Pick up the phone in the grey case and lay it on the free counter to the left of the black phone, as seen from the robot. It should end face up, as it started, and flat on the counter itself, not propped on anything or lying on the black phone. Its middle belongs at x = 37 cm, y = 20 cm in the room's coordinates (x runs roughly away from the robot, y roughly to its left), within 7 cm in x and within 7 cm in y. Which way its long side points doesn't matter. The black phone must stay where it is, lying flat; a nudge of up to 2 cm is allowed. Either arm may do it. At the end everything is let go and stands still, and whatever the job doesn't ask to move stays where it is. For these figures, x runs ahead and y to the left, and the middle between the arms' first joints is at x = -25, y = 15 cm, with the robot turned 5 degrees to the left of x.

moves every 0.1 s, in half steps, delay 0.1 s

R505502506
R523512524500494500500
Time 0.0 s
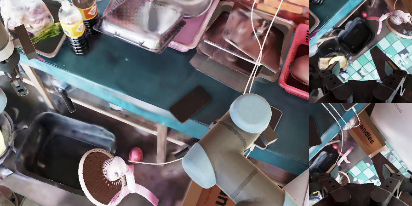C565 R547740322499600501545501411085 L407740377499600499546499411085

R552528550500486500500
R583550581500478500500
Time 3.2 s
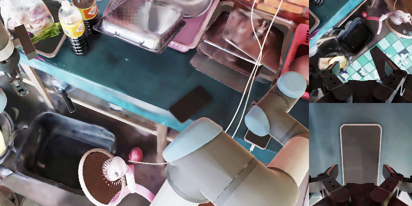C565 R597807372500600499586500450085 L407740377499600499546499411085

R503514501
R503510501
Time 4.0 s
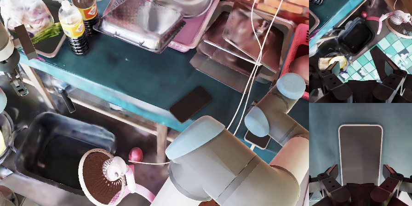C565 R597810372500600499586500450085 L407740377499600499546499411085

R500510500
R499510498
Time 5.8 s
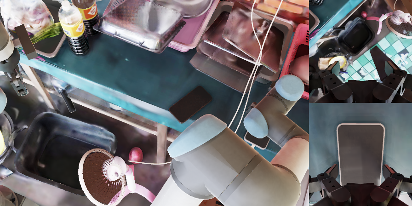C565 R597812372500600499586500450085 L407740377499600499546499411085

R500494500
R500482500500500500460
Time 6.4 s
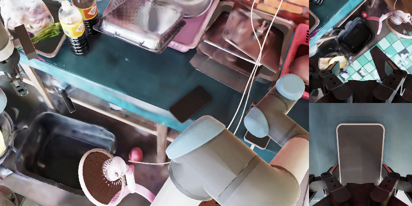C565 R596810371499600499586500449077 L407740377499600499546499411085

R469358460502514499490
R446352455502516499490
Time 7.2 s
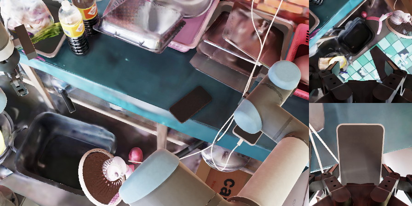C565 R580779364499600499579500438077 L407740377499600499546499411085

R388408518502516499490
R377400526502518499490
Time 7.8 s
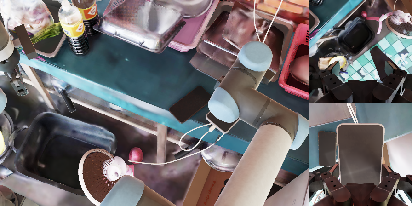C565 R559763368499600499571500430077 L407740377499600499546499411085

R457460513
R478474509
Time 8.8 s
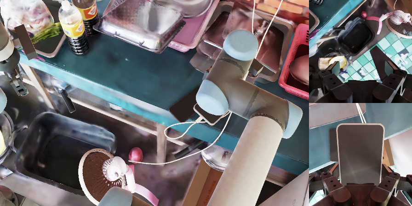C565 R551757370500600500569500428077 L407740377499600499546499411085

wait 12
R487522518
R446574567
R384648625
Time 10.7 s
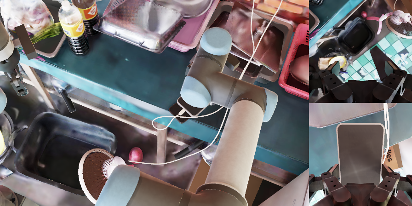C565 R537775385499600500569500428077 L407740377499600499546499411085

R351652581
R325676574
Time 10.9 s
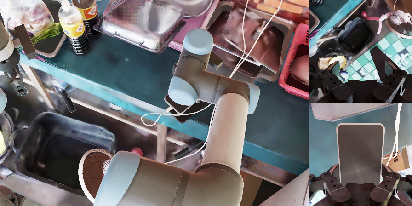C565 R528786392499600500569500428077 L407740377499600499546499411085

R343654556
R379616540
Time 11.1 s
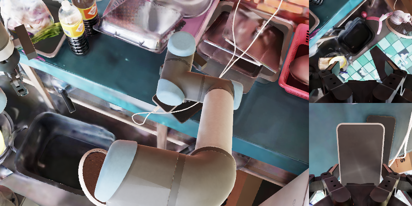C565 R518796396499600500569500428077 L407740377499600499546499411085

R419576525
R453540514
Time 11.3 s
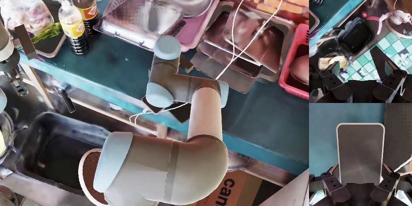C565 R510805399499600499569500428077 L407740377499600499546499411085

R475518508
R487506506
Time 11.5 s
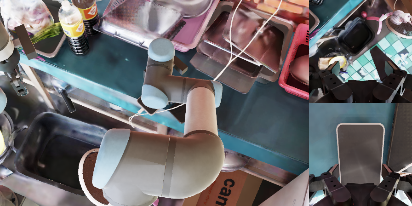C565 R507808399499600499569500428077 L407740377499600499546499411085

R494500505
R496498504
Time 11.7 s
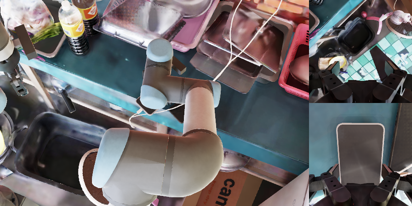C565 R506809400500600500569500428077 L407740377499600499546499411085

R499498503
hold
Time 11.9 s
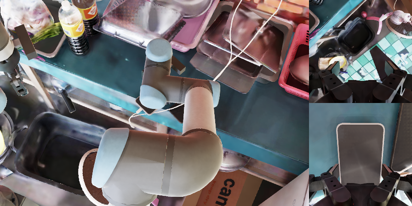C565 R505809400500600500569500428077 L407740377499600499546499411085

hold
hold
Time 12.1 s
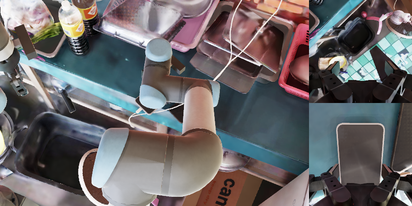C565 R505808400500600500569500428077 L407740377499600499546499411085

hold
R504500504
R506502508
R506504513
R509506513
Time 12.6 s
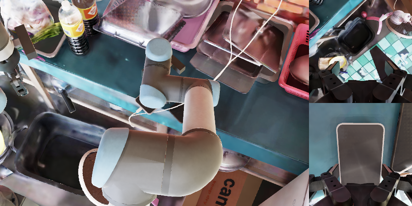C565 R505808401500600500569500428077 L407740377499600499546499411085

R509508513
R509508513
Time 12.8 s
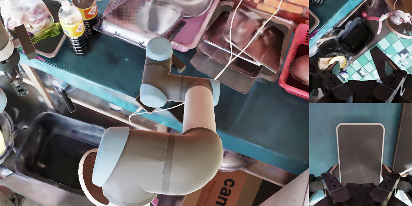C565 R506809402500600500569500428077 L407740377499600499546499411085

R508508512
R508506512
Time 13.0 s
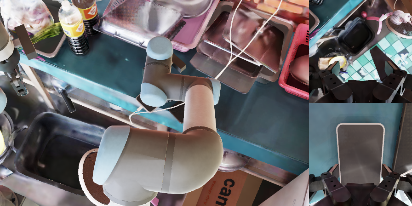C565 R506809402500600500569500428077 L407740377499600499546499411085

R507506510
R508506507
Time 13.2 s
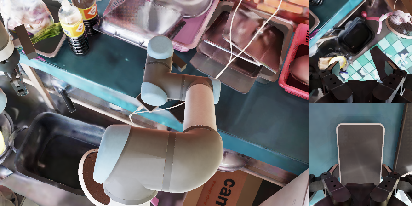C565 R506809403500600500569500428077 L407740377499600499546499411085

R507506505
R506506504
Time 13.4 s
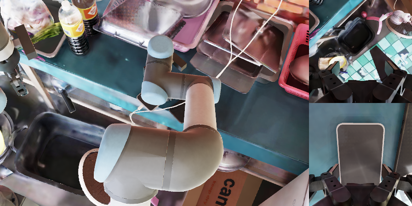C565 R507809404500600500569500428077 L407740377499600499546499411085

R505508502
R504508503
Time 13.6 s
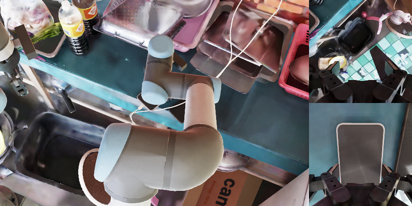C565 R507810404500600500569500428077 L407740377499600499546499411085

R504510503
R504510503
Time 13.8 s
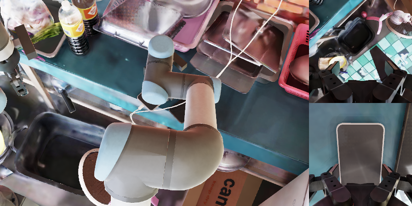C565 R507810404500600500569500428077 L407740377499600499546499411085

R504510503
R504510503
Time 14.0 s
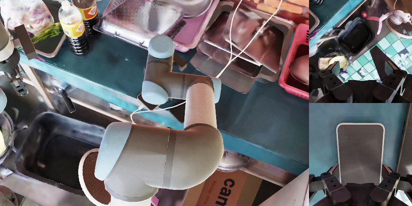C565 R507811404500600500569500428077 L407740377499600499546499411085

R505508502
R505508502
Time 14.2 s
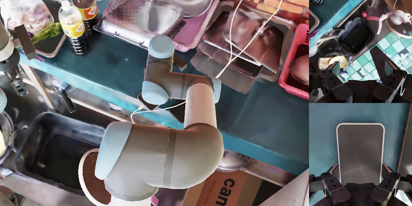C565 R507811405500600500569500428077 L407740377499600499546499411085

R505508502
R504506503
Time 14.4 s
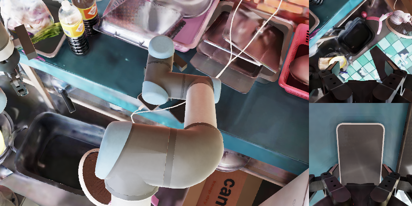C565 R507812405500600500569500428077 L407740377499600499546499411085

R503504501
R503504501
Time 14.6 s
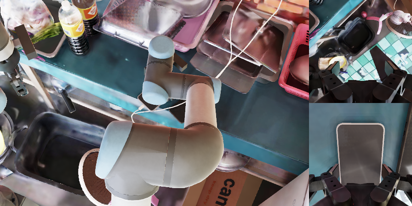C565 R507812405500600500569500428077 L407740377499600499546499411085

hold
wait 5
R500500500500500500514
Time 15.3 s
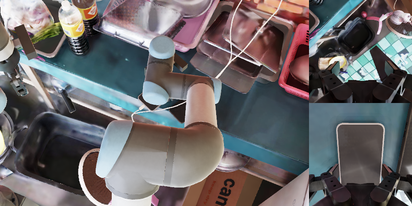C565 R508812405500600500569500428077 L407740377499600499546499411085

R500500500500500500507
R500498500500500500507
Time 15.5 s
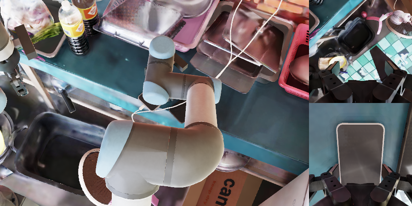C565 R508812405500600500569500428077 L407740377499600499546499411085

R500498500500500500507
R500480500500500500507
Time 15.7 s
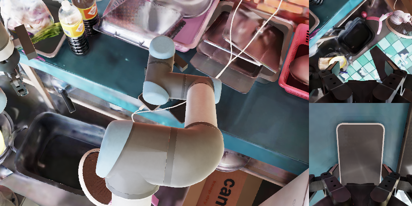C565 R508812405500600500569500428081 L407740377499600499546499411085

R500464500
R496426487
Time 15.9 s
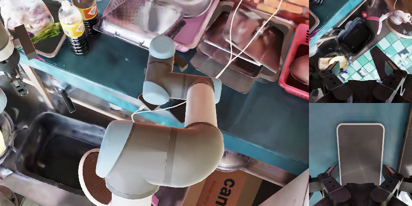C565 R508812405500600500569500428085 L407740377499600499546499411085

R493394472
R485366452
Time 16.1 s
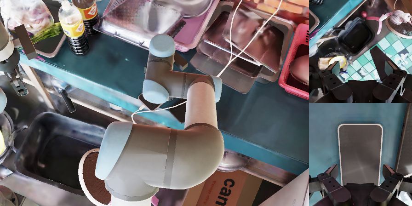C565 R508809404500600500569500428085 L407740377499600499546499411085

R479348435
R480380443
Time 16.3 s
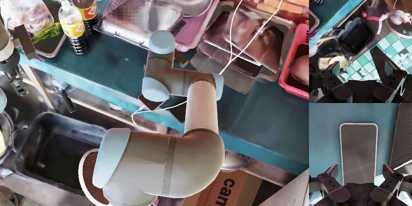C565 R507801402500600500569500428085 L407740377499600499546499411085

R485416456
R488452472
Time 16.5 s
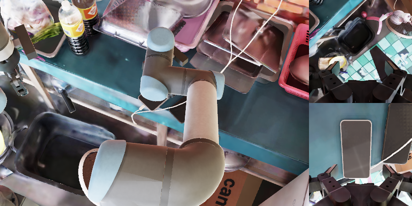C565 R506793399500600500569500428085 L407740377499600499546499411085

R492476484
R496490491
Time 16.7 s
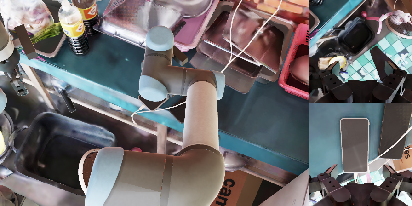C565 R506789397500600500569500428085 L407740377499600499546499411085

R496500497
R498506501
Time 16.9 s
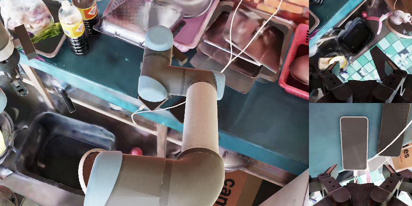C565 R505788396500600500569500428085 L407740377499600499546499411085

R500508504
R502508504
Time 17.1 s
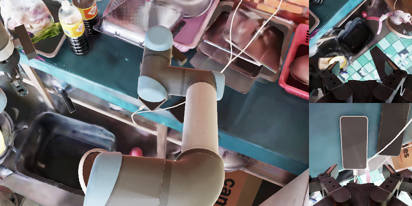C565 R505788396500600500569500428085 L407740377499600499546499411085

R502508504
R502508504
R502506504
